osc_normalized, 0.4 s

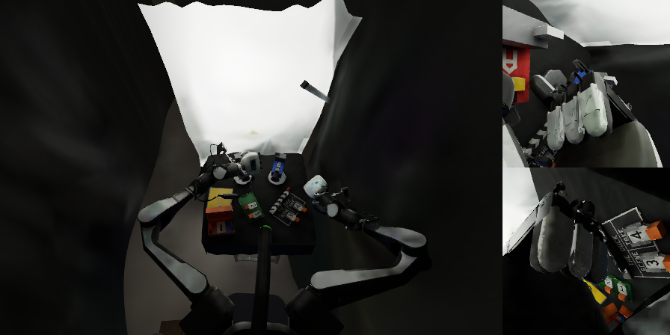R 424 -270 91, 0 1 -100, -92 -40 0, 97, tips 26 133 65, 32 7 74, 21 72 4, 37 72 -9, 51 70 -22. L 559 74 153, 23 15 -96, 29 -95 -8, 22, tips 28 -96 81, 26 -48 82, 14 -73 20, 29 -74 7, 44 -78 -6. Camera -118 18 1182, 54 2 -84, 1 -100 -1

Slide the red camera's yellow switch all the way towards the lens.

[0.000, 0.000, 0.000, 0.000, 0.000, 0.000, -1.00, 0.000, 0.000, 0.000, 0.000, 0.000, 0.000, 0.000, 0.000, 0.000, 0.000, 0.000, 0.000, 0.000, 0.000, 0.000, -0.003, -0.004, -0.015, -0.008, 0.005, -0.002, 0.43, 0.000, 0.000, 0.000, 0.000, 0.000, 0.000, 0.000, 0.000, 0.000, 0.000, 0.000, 0.000, 0.000, 0.000, 0.000]
